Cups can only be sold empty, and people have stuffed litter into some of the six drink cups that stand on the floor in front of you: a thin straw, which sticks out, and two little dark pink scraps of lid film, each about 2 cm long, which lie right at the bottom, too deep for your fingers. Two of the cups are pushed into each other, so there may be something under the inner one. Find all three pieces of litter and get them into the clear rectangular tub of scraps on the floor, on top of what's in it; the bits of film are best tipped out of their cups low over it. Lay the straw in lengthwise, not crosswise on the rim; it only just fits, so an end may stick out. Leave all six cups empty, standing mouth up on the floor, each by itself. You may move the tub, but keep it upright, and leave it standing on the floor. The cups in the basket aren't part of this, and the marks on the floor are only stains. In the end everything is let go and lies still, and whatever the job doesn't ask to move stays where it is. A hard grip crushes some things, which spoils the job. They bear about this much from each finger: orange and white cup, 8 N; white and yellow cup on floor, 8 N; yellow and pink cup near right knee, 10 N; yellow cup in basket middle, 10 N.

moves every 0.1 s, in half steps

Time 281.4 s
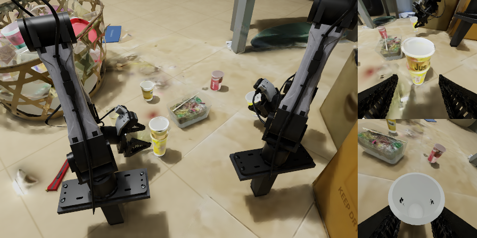C543 R569646428444556561562479576046 L471644384588536530533498406082

R484486484502504567500
R482490487501502559500
R482494487503502551500
R485500494507500536500
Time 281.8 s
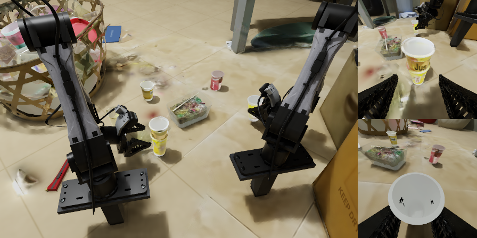C543 R569649427435545561567496574046 L471644384588536530533498406082

R487506494508500527500
R490504498509500518500
R494502501511500515500
R494496501511498512500
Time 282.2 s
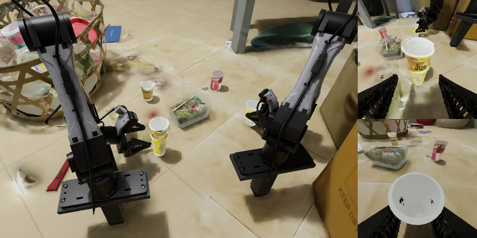C543 R568654426433542561568500574046 L471644384588536530533498406082

R494496501511498512500
R496496499509500511500
R496500495506500509500
R496496495504500508540
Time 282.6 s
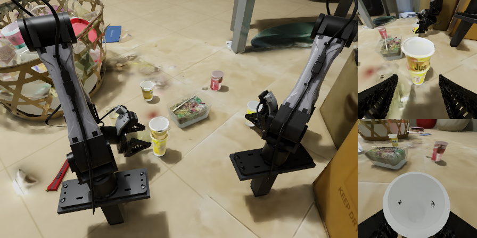C543 R567656426432540562567500574055 L471644384588536530533498406082

R498488496505500506540
R498484496505500506526
R496482495505500506506
R498460496505500506500
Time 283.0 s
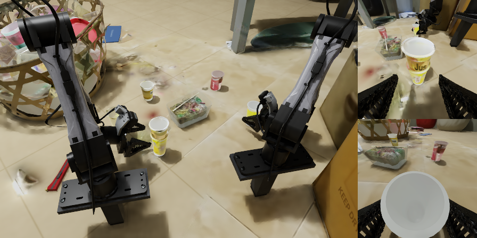C543 R567656427432540562567500574089 L471644384588536530533498406082

R498440496505500506500
R492412497507498507500
R487392498505498506500
R460396494503490507500
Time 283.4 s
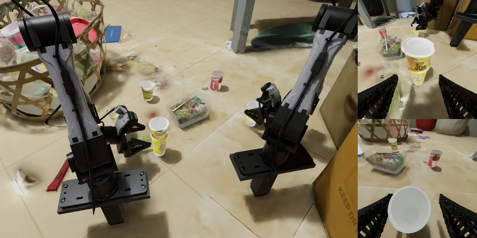C543 R569645429434539564567494574090 L471644384588536530533498406082

R435408489499484509500
R408436482495476511500
R397454477490474510500
R404464477492476509500
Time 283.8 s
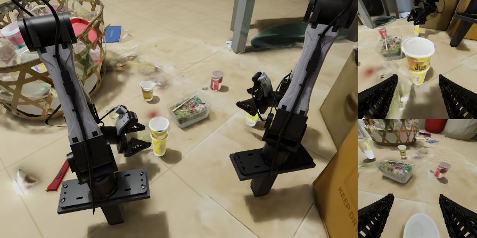C543 R556637429426540555557494582090 L471644384588536530533498406082

R407464477493476507500
R408464478494476505500
R409466476497474505500
R408468471498474503500
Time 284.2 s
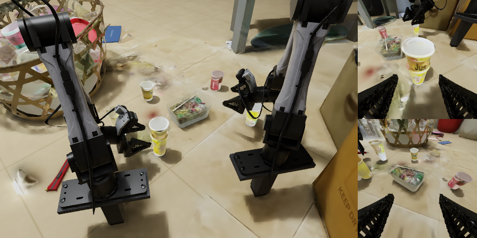C543 R544635427421542544546495589090 L471644384588536530533498406082

R411470467496474502500
R411468463496472502500
R414470460496472502496
R414472455496472502500
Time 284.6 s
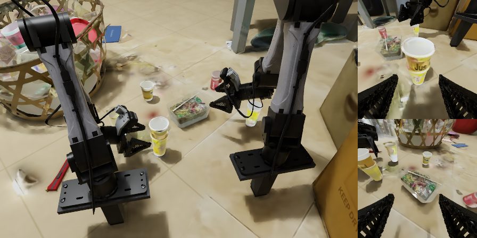C543 R527633423415545528529495595088 L471644384588536530533498406082

R417474452496472502500
R420476447494472501500
R423476442494472501500
R426478439494472501500
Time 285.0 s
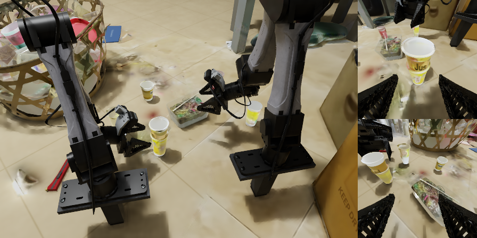C543 R514632416413548514513495599087 L471644384588536530533498406082

R428478435494472501500
R430480432494470501500
R435480433494472501500
R439482431494472501500
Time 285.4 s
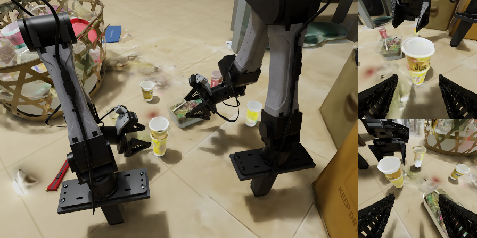C543 R502632406414551498496497600087 L471644384588536530533498406082

R444480437496476502500
R452478443496478502500
R461478454496482502500
R471478461498486503500
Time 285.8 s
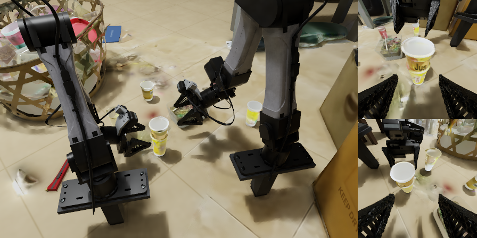C543 R495632399416553488485498599087 L471644384588536530533498406082

R476478468497490505500
R479476474498490506500
R483476476498492506500
R484476477498492506500
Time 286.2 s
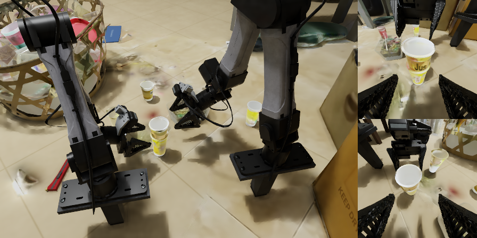C543 R492633394417554483480500598087 L471644384588536530533498406082

R486476478498492506500
R486476478498492506500
R486476478498492506500
R487474484497494508500
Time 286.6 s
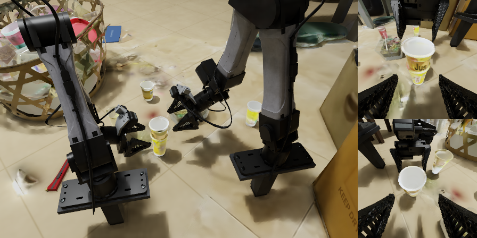C543 R491633392418554480477500597086 L471644384588536530533498406082

R491474489499496509500
R493474493499498509500
R494474491499498509500
R496474492499498509500
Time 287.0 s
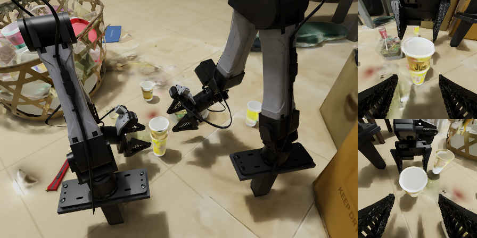C543 R490633392418554480477501597086 L471644384588536530533498406082

R496474492500496507500
R496478492500496507500
R498486489498496506500
R499494487495496504500
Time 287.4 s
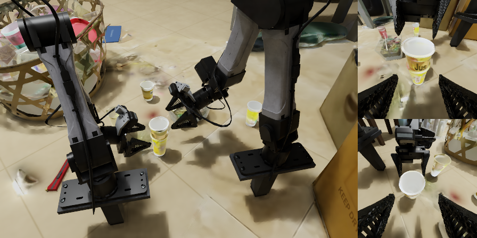C543 R490630392417553481476498597086 L471644384588536530533498406082

R501498488
R501500491
R502502494
R502502497
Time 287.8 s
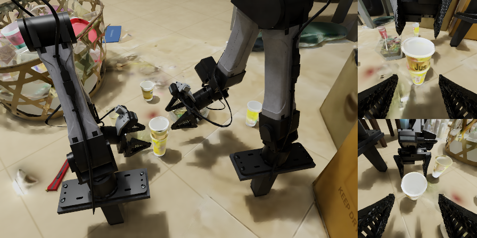C543 R490630391417551479475499597086 L471644384588536530533498406082

hold
hold
hold
hold
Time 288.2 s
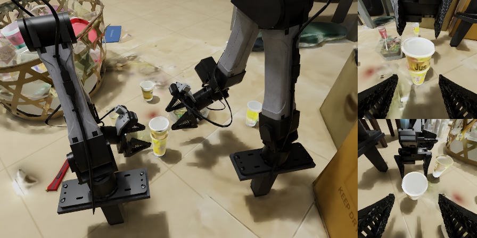C543 R490630391417551478475500597086 L471644384588536530533498406082

R488512496 L509504501503500495500
R475522490 L517510504504500491500
R459536486 L528518505505500486500
R449552489 L539526500502500480500
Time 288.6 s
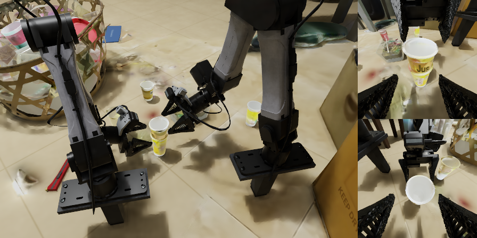C543 R486632386418551474472503596086 L473646386589533531532502405082

R453550501506508499495 L542528500499500477500
R456540511509510501495 L541524504502498477500
R465524522510512502495 L538520505503498478495
R474518523510510502495 L535518505502498480495
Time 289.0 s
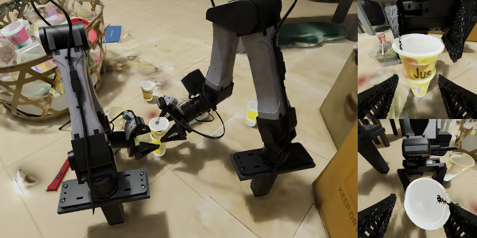C543 R481638384418551474472504596080 L479650387592525531531501405078

R483514525509510501495 L527514507501498484495
R487512525509508501495 L521508505501498488495
R491512523507506500495 L513502502501498491495
R492510521507506500495 L511500495497498493495
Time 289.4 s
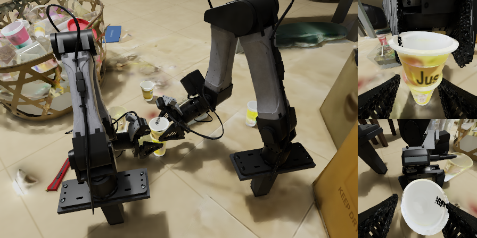C543 R480638384418551475473503596073 L481651389592521532532503405072

R492510521507506500495 L507502490495500494495
R492510521507506500495 L509504484495500494495
R492508519506504502495 L510504482493502493495
R494504515506504502495 L510506482493502495495
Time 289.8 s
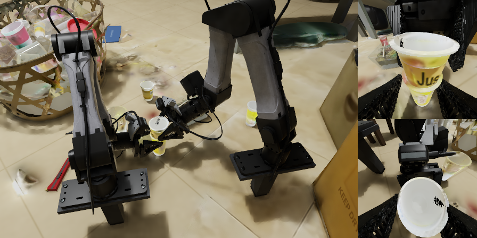C543 R479640386417551477474501597066 L481651389592520533533502406065

R496500509504502501495 L509504484493502495495
R498498506502502501495 L506502487495500497495
R499498502502500501495 L503502492497500498495
R499498502500500500495 L501500496498500499495
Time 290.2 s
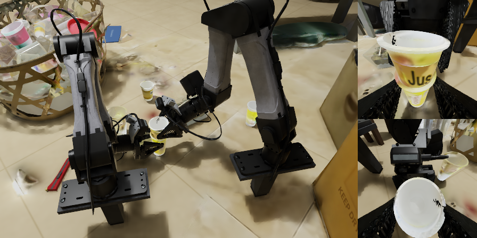C543 R479639387417551479475500597059 L482652387593519532533499405058

R500500500500500500495 L500500500500500500495
R500500500500500500495 L499500502502500501495
L499500502502500501495
L499500502500500500495
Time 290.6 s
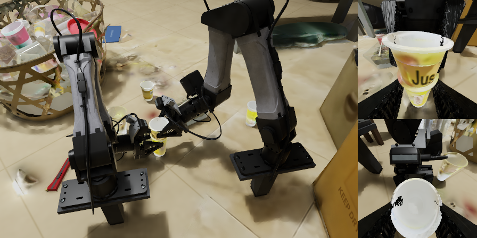C543 R479639387417551479475500597054 L482652387593519532533499405051

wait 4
R501492498
R501484498
R504468498
R506454499
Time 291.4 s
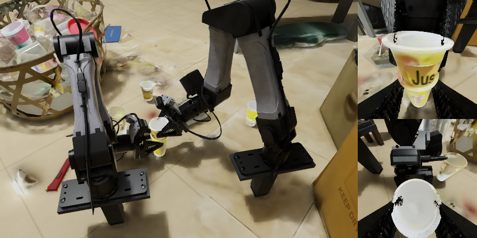C543 R478638387417551479475499597054 L482652387593519532533499405050

R508442498
R511448495
R516460491495498497500
R516474491493498495500
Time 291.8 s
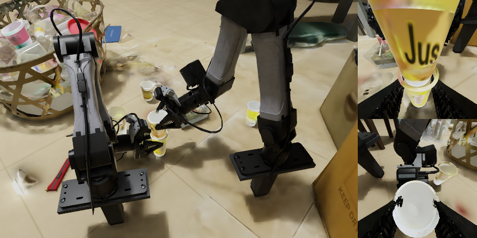C543 R478630387416551480476498597054 L482652387593519532532499405050

R517478493495498497500
R513476495
R511470495
R509468497
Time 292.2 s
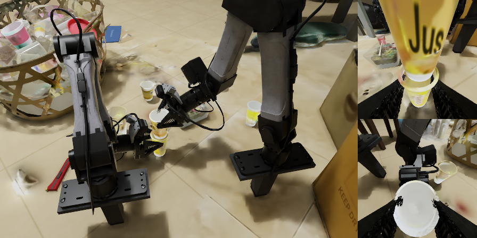C543 R480628387417552480476500597054 L482652387593519532532499405050

R508468496
R507468497
R507472497
R504478498
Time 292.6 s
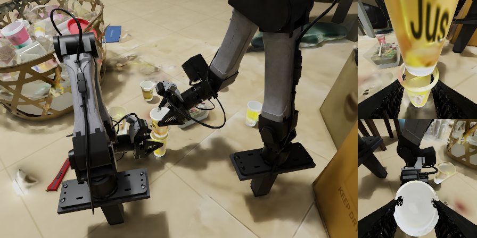C543 R480626387417552480476501597054 L482652387593519532532499405050

R503480499
R501482498
R501480498
R501480498
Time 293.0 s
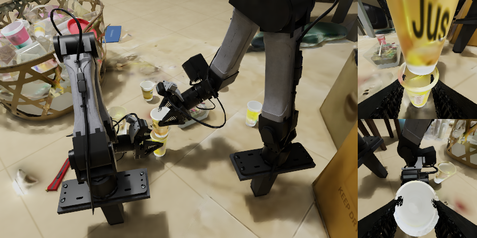C543 R481626387418553479476501597054 L482652387593519532532499405050

R498482499
R498488499
R499496497
hold
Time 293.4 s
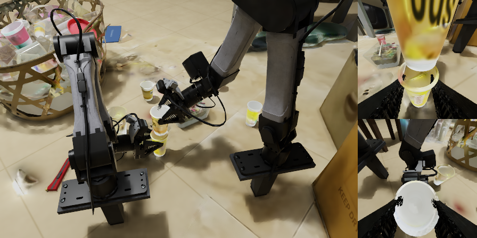C543 R481624387417551478475500597054 L482652387593519532532499405050

hold
hold
hold
R518494498
R537490496
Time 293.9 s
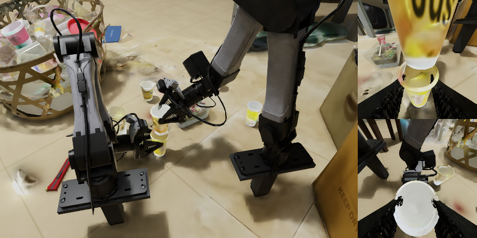C543 R481623388416551479475499597054 L482652387593519532532499405050

R566494490
R586508477
R577522466493496493500
R575536462493494493500
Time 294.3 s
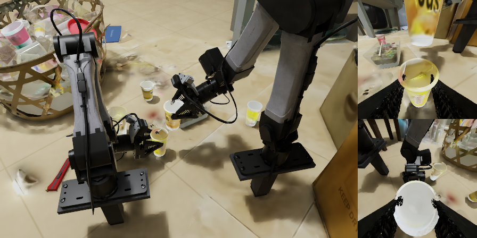C543 R491621389415550483478497598054 L482652387593519532532499405050

R575548459493494495500
R572552462493494495500
R562566463492494497500 L500500500502500501527
R552582460491492496500 L500498500502500501527
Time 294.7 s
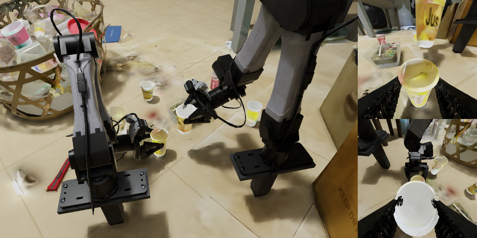C543 R502627388416551483478495597054 L482652387593519532532499405069

R543582459488492496500 L500498500502500501515
R527580465492494497500 L500498500502500501508
R514580473497494501500 L501498498500500500508
R509578477 L501494498
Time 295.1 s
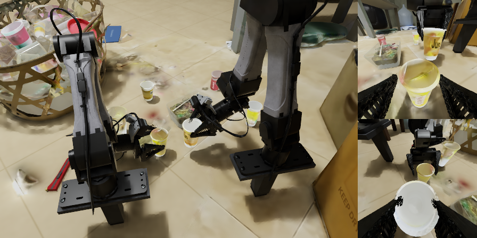C543 R506639385418553479476501597054 L482651388593519532532500405084

R507572483 L501490498
R504552488 L501480498
R501542488 L502474494
R501532488 L502470494495500504500
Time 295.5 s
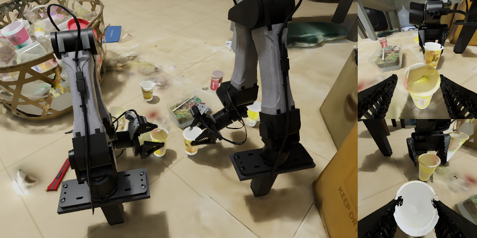C543 R506647385418553479475499597054 L482648389593519532532503405084

R502528487 L503470492492500504500
R503524485 L503472492490500508500
R504522483493498500500 L504478491488500511500
R504518483493498500535 L505482489485500514500
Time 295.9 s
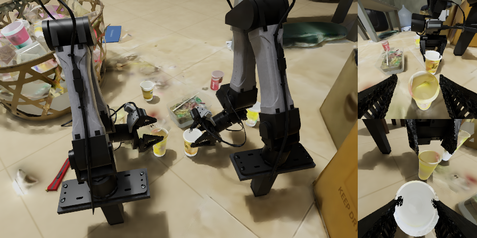C543 R506649385417553480475498597054 L481642390592521533533504406084

R504514483493500500535 L507486490484500516500
R504510481493500500519 L505490489483500517500
R505510479491500499500 L505494489482498519500
R506492477491500499500 L505496486482498519500
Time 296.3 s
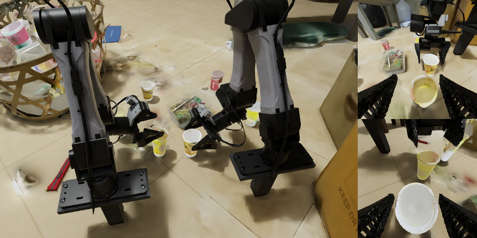C543 R506649386417552480475496597088 L482636390590529532532506405084

R505474479491500499500 L505500486482498519500
R506450480491500499500 L504502488480498518500
R509440477488500499500 L504504488479496517500
R513460468483500496500 L502508487480496511500
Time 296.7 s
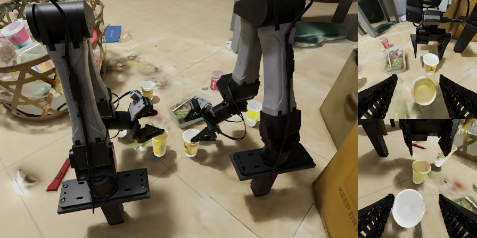C543 R505640389416551484475489596088 L482634390587537532531507405084

R517472458477500494500 L502510487482496509500
R519478455476500493500 L502512487483496507500
R517476461479500495500 L502508490485498507500
R515478464482498495500 L501506491487498505500
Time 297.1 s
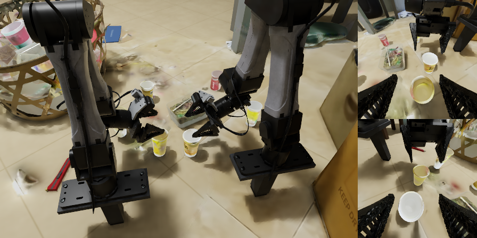C543 R506634388416552483475492597088 L482633389586541531532505405084

R514484466482498495500 L501508491487498505500
R512488469483498496500 L502508494488498506500
R512488476485500497500 L502506497491498506500
R509488480487500498500 L501504498491498506500
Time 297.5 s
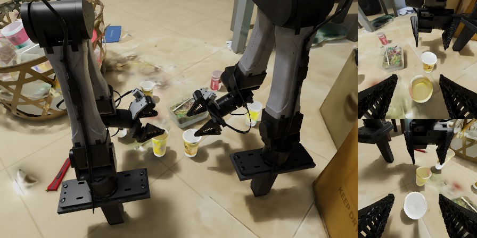C543 R508632386417552481475495597088 L482633388585543530532504405084

R508486481487500498500 L501504498491498506500
R507488483490500498500 L501504498492498504500
R504492483490500498500 L500502500495498504500
R505498482490498498500
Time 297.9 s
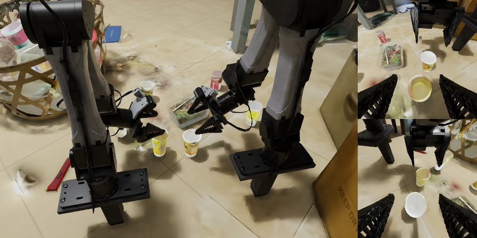C543 R508629386417552481475495597088 L482633388584545529532502405084

R504502483488498499500
R504504483490500498500
R503504485490500498500
R503506482490500498500
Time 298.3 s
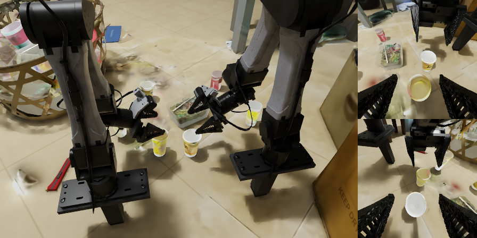C543 R508629386417552481475495597088 L482634388583547529533501406084

R501506484490500498500
R502506487491500499500
R501504488493500500500
R501504488493500500500
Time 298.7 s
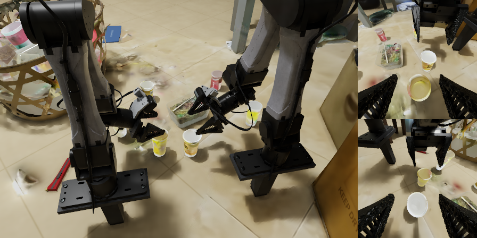C543 R509629385417552480475497597088 L482634388583547529533501406084

R501504491
R501506491
R502506494
R501504496
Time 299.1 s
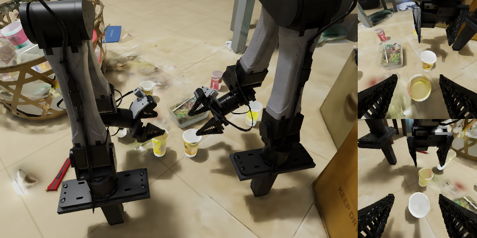C543 R509629384417552479475499597088 L482634388583547529533501406084

hold
hold
hold
hold
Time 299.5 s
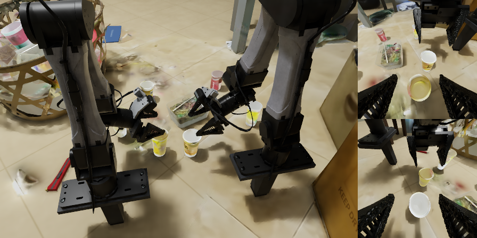C543 R509630384417552479475500597088 L482634388583547529533501406084

hold
hold
hold
hold
